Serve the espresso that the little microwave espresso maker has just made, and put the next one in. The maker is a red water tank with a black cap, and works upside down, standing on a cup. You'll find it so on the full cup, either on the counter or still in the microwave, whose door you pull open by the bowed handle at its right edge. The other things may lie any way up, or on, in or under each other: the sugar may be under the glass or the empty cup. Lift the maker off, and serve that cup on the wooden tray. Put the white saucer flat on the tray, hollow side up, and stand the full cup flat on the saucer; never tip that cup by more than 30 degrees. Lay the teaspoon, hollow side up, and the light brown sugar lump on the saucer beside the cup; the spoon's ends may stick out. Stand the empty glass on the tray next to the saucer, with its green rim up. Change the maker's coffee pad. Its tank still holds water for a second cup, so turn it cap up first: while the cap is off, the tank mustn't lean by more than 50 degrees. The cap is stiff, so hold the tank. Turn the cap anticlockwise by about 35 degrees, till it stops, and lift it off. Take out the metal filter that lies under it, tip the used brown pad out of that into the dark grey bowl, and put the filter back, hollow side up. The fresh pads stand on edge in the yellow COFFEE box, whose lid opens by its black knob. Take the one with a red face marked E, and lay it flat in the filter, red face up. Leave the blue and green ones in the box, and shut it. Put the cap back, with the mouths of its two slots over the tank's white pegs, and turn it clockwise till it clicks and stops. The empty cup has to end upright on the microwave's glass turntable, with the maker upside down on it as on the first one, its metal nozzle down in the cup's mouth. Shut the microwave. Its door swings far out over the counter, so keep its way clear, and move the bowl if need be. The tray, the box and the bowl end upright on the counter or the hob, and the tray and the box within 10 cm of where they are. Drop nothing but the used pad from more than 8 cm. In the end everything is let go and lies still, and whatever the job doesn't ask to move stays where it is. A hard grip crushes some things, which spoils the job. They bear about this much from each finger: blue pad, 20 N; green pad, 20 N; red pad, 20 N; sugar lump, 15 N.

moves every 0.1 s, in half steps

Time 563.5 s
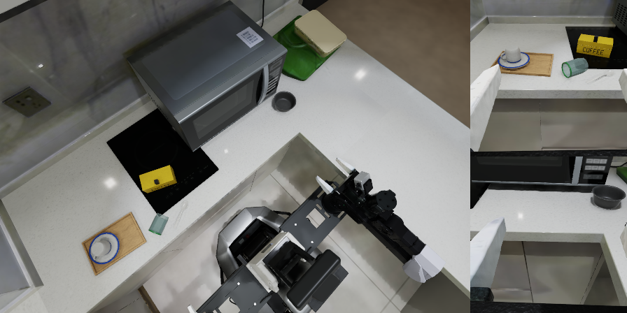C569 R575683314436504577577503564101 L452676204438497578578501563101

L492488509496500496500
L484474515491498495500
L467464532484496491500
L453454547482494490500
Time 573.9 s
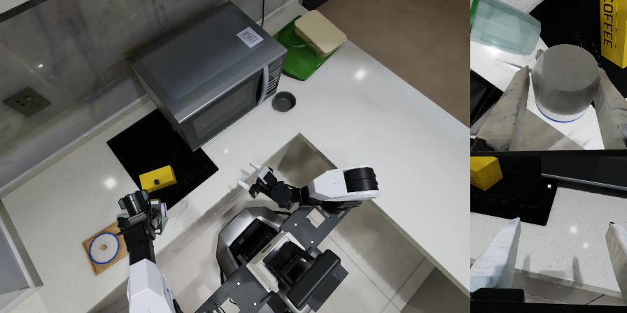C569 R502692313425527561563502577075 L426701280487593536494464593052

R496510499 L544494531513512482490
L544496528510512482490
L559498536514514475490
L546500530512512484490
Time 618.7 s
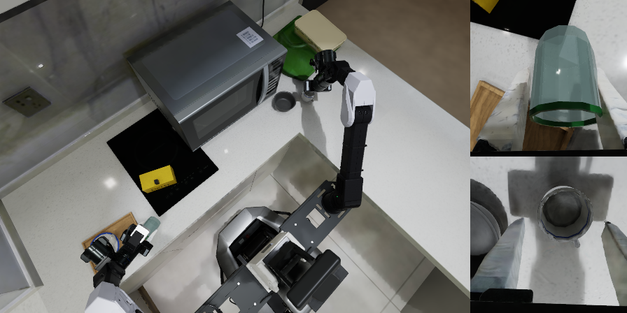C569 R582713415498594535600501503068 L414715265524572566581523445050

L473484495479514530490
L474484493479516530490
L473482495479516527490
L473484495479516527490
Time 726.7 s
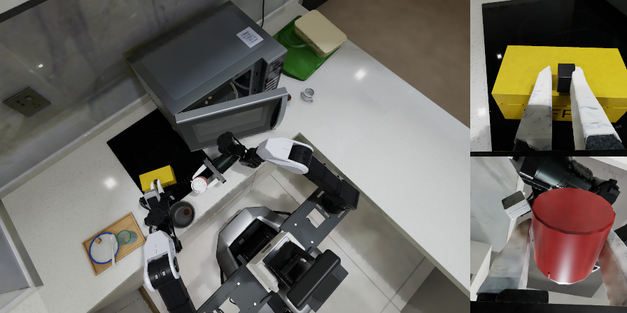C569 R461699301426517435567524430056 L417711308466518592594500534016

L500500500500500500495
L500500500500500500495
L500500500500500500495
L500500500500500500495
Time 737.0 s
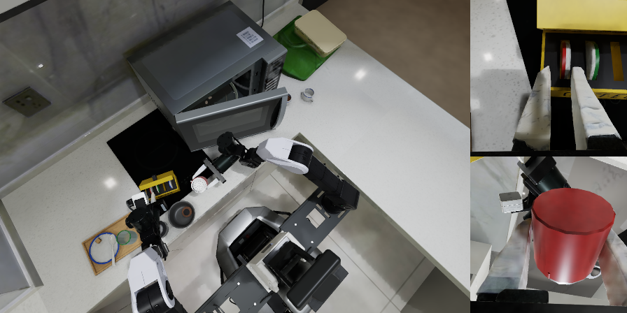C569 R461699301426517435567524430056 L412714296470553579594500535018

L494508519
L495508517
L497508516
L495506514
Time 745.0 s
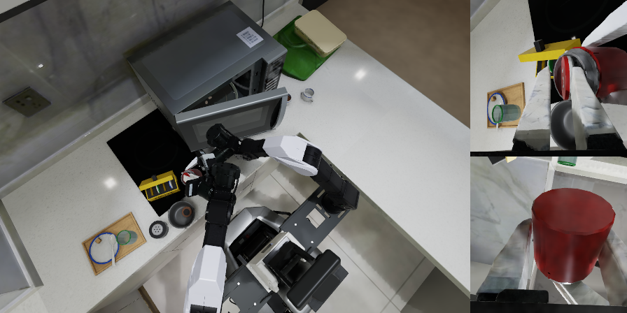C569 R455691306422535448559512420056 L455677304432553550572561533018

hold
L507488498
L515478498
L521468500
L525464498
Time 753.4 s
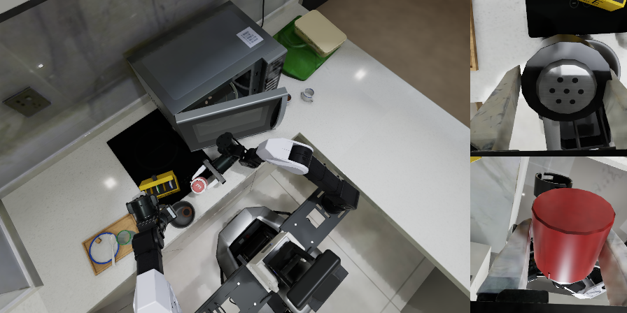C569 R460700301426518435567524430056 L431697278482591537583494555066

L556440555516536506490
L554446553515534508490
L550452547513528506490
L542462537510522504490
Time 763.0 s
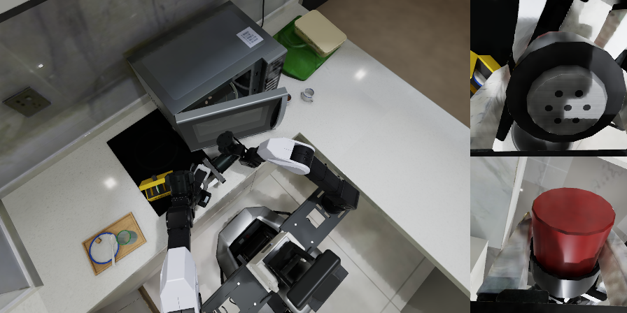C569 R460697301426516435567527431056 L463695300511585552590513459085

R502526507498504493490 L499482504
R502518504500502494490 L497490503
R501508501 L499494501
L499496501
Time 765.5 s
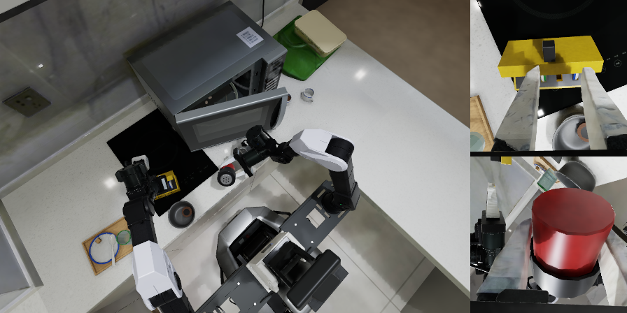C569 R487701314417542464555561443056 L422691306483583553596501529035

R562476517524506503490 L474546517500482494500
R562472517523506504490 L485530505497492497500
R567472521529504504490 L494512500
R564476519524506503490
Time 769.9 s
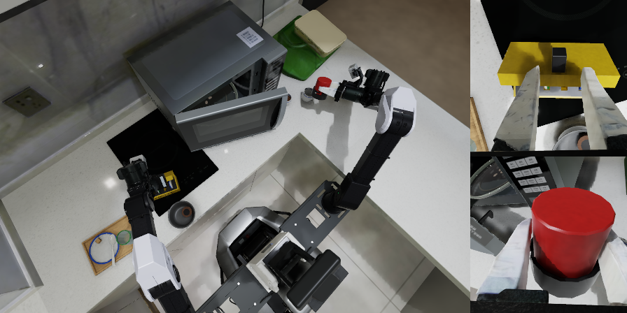C569 R584687405414519548551539577056 L419696308481584551594500534035

R531514543513500501490
R531516543513500501490
R533512553518500500490
R542514564524500497490
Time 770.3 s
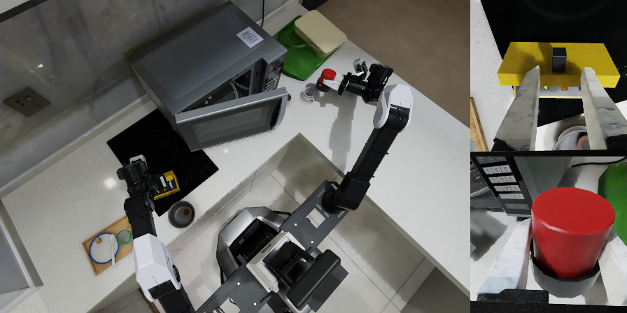C569 R590688415414514550552528581056 L419696308481584551594500534035

R531518543514500499490
R531524543514500499490
R533522548520498499490
R536524550520498499490
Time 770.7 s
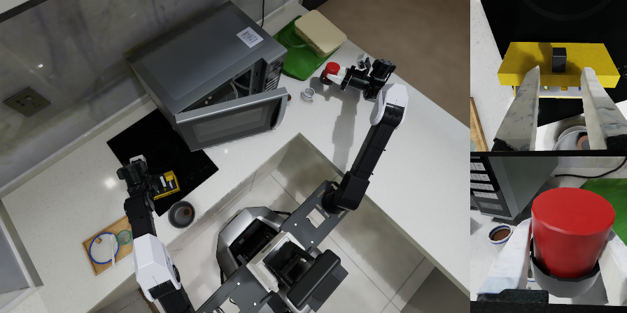C569 R596689424414508551552515584056 L419696308481584551594500534035

R529526536514498499490
R519534524510498498490
R512534516508498499490
R511532512508498499490
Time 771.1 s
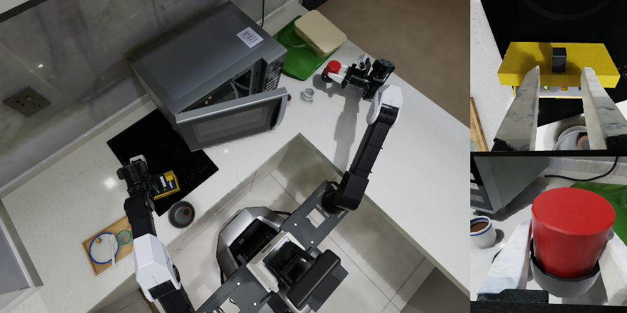C569 R600694429414505551551507586056 L419696308481584551594500534035

R510528509506498500490
R507524507504498498490
R506518505504498498490
R506516505504498501490
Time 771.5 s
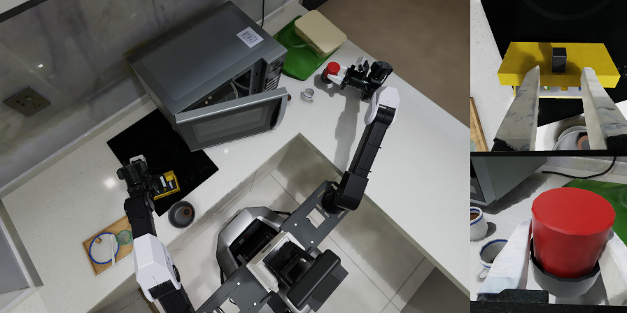C569 R601697431414504550551503586056 L419696308481584551594500534035

R507516507506498500490
R506518505
R504512501
R503506500
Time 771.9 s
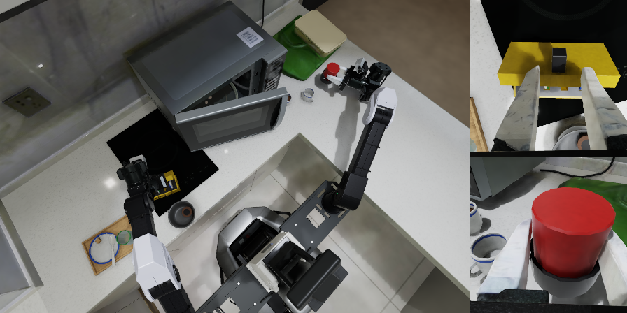C569 R601700432414504550550501586056 L419696308481584551594500534035

hold
hold
hold
hold
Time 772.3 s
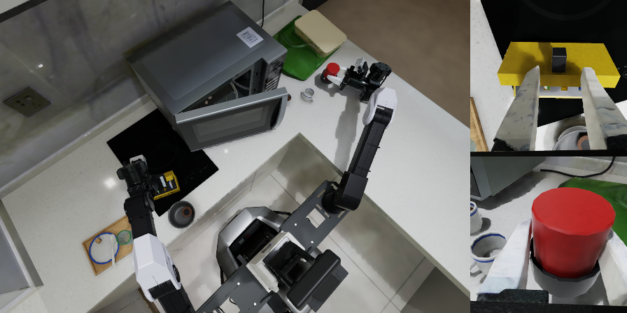C569 R602700432413503550550501587056 L419696308481584551594500534035

hold
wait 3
R490500491
R478500483
R456498472
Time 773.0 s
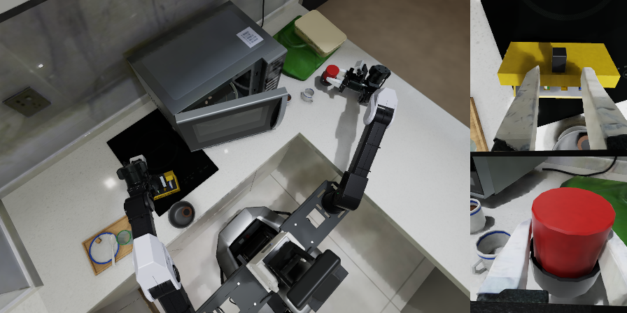C569 R600701430414503551551502586056 L419696308481584551594500534035

R440494463
R426490456
R429488456
R451488470
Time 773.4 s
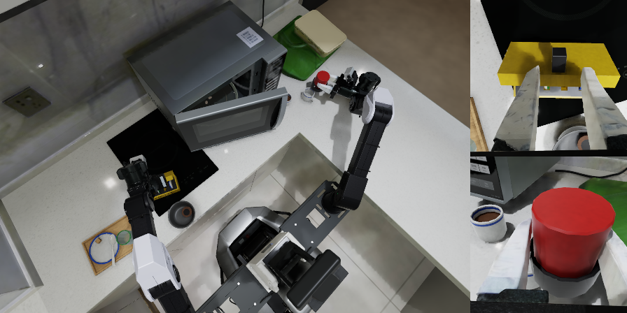C569 R589701422413504550550502587056 L419696308481584551594500534035

R457490476
R462492477
R460494476
R465494480
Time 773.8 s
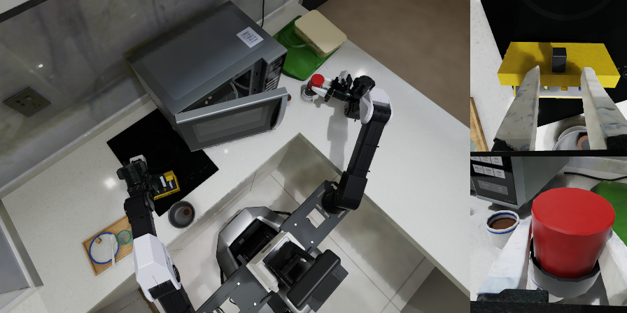C569 R583701418414504550550502586056 L419696308481584551594500534035

R478496489
R488500495
R496508499
R497514500
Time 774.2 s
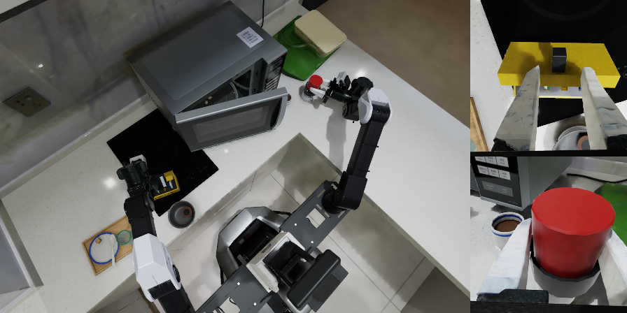C569 R581701417413503550550500587056 L419696308481584551594500534035

R496514502
R497516500
R497514500
R496512502
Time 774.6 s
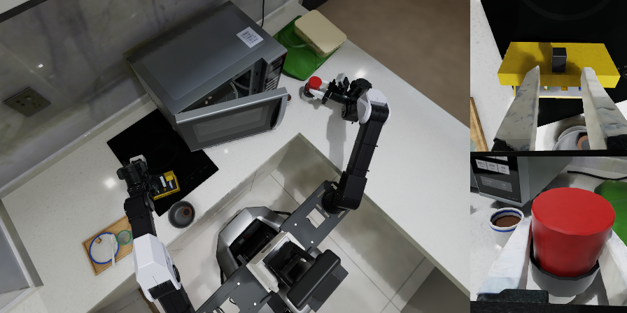C569 R581704417413503550550501587056 L419696308481584551594500534035

R497514500
R497516500
R497512500
R497510500
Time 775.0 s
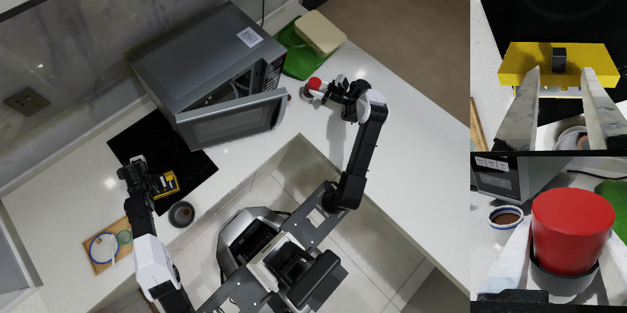C569 R581704417413503550550500587056 L419696308481584551594500534035

R497506500
R497504500
R497504500
R497504500
R497504500
R497504500
R497502500
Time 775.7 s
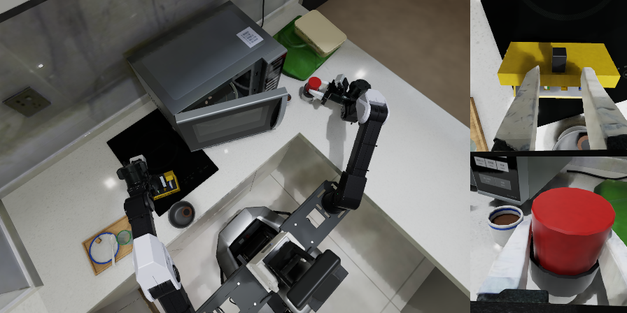C569 R581704417414503550550500587056 L419696308481584551594500534035

hold
hold
R499502499499500499526
R499502499499500499526
R499500499500500500521
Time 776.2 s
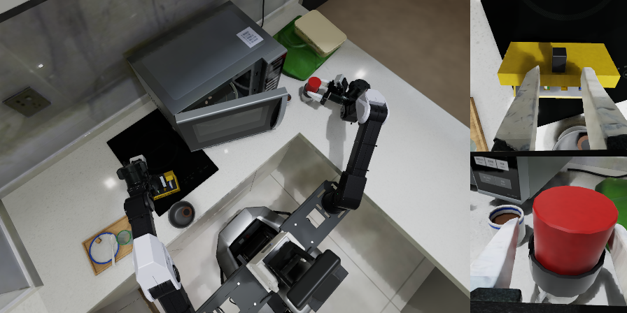C569 R580705417414503550550500587079 L419696308481584551594500534035

hold
hold
hold
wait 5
R515494492 L496508504
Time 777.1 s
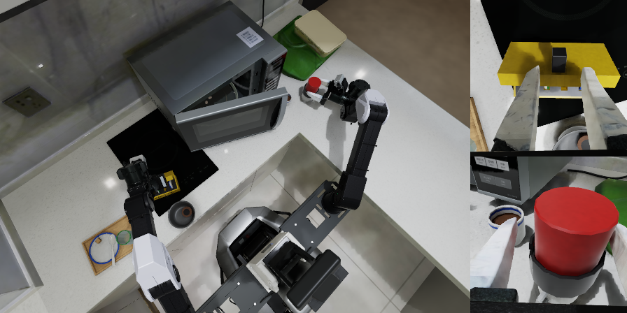C569 R580705417413503550550500587081 L419696308481584551594500534035

R529488485 L492518509499498499500
R523488489 L495518506
R525482490 L495518506
R522484487 L496514507
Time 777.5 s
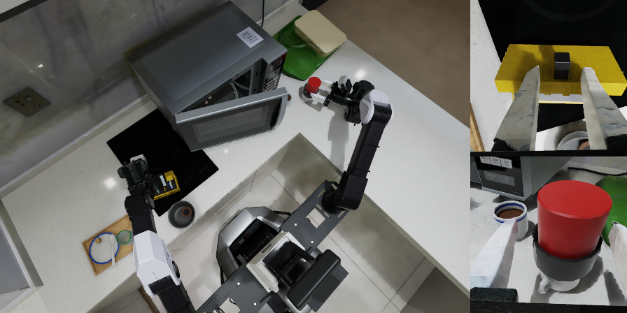C569 R584704414413504550550501587081 L418699309482585550594500535035

R523484489 L495510509
R522484490 L496514507
R516486490 L498512506
R515488492 L498508506
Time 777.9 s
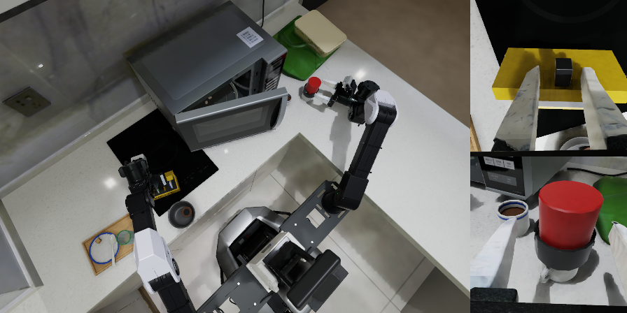C569 R587702412413504550550501587081 L418702310482585550594500535035

R515490492 L498508506
R516490490 L498508506
R512490492 L499508504
R508492497 L499504501500498500495
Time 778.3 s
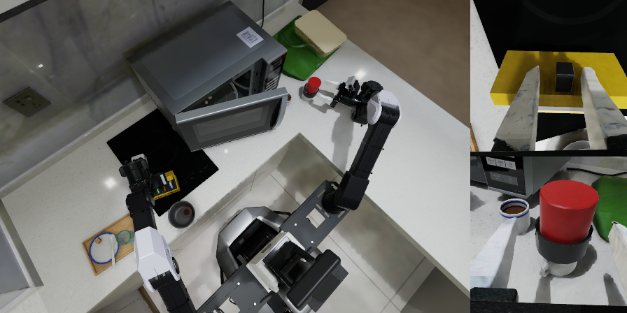C569 R590701411414504550550501586081 L417703311482585550594500535034

R504494498 L499502501500498500495
R501496499 L500502500499500501495
R501496499 L501500501500500500495
R501496499 L501500501500500500495
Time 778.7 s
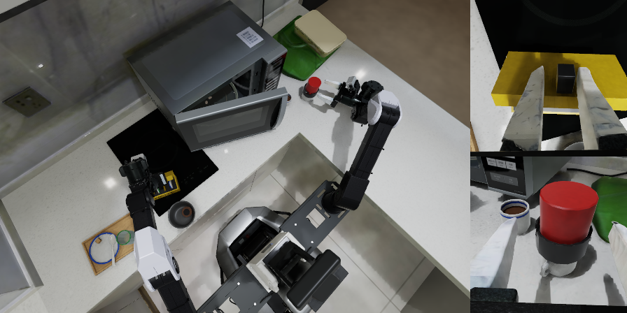C569 R590701411413504550550501587081 L417703311481585550593500536027

R503496500 L501500501500500500495
L501502501500500500495
L500502500500500500495
L500500500500500500495
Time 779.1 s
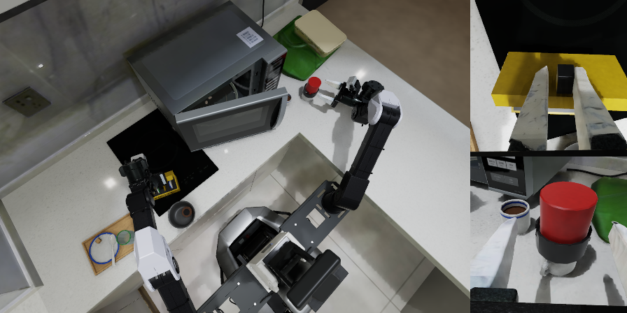C569 R590701411413504550550501587081 L417703311481585550593500536020

L500500500499500499495
L500500500500500500495
L500500503500500500495
L501500499500500500495
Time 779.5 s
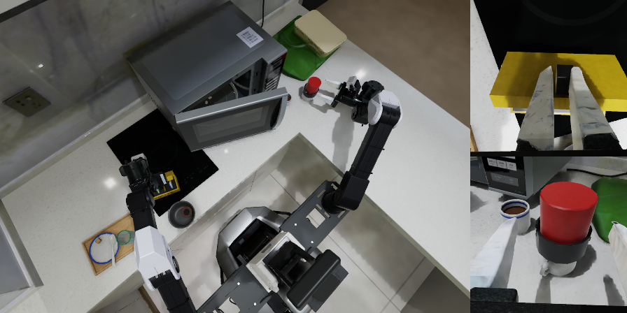C569 R590701411413504550550501587081 L417703311481585549593500536014

L500498500500500500495
L500500500500500500495
L500498500500500500495
L500498500500500500507
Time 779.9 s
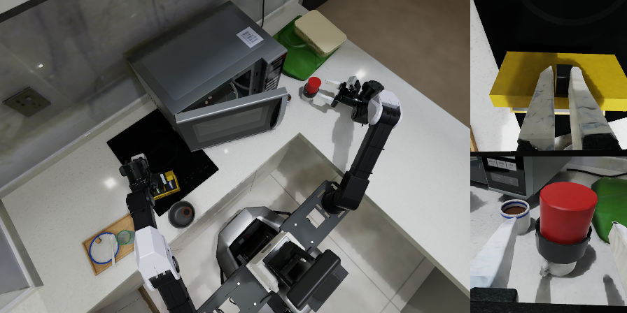C569 R590701411413504550550501587081 L417703311481585549593500536014

hold
hold
hold
L500500500501500501500
L501500499504500501500
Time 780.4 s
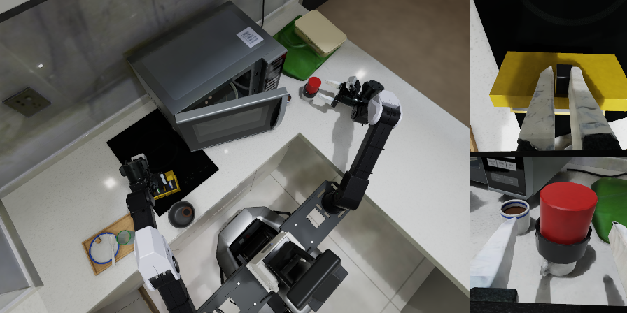C569 R590701411413504550550501587081 L417703311481585550593500536014

L502502494510500504500
L502502491513500506500
L505504486517500507500
L506504484520500507500
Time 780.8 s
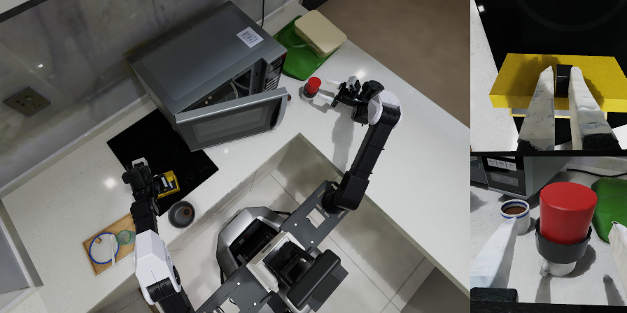C569 R590701411413504550550501587081 L417703310478578559593500536014

L507506480522500509500
L507506480523500510500
L507508480526498510500
L509510478526498510500
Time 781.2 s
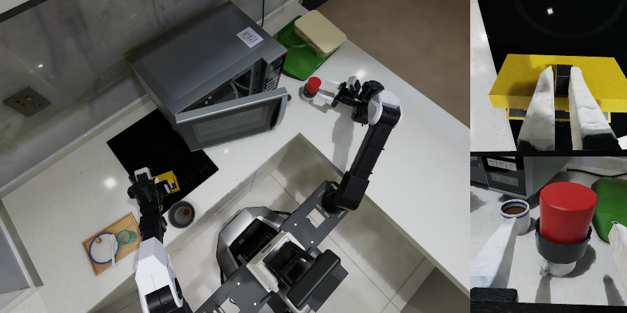C569 R590701411413504550550501587081 L418704308473565571593500536014

L509512478526500510500
L509512478525500511500
L509514478525500511500
L507514480526500510500
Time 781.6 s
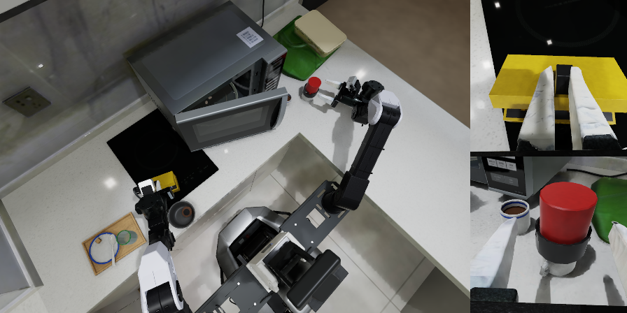C569 R590701411413504550550501587081 L419705305468548582593500536014

L507516480526500510500
L507516480525498511500
L507518480523498510500
L506518481523500510500
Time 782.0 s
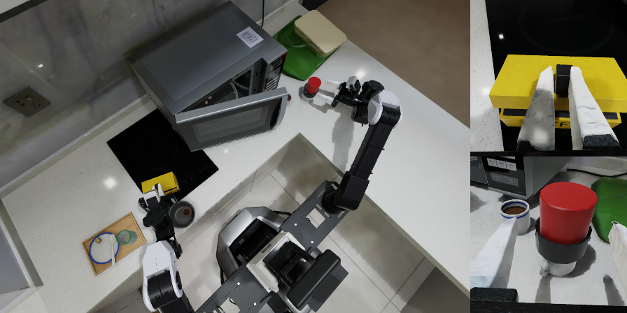C569 R590701411413504550550501587081 L420707303465529589593500536014

L506520481513500506500
L505522483
L506522484
L506524484
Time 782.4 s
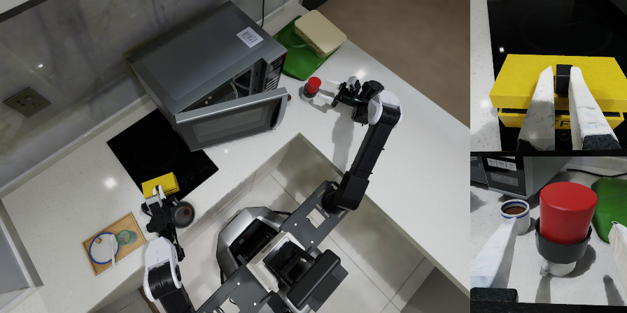C569 R590701411413504550550501587081 L420708302465522591593500536014

L507528483493500496500
L507530483493500496500
L505526486494500498500
L505522488494500498500
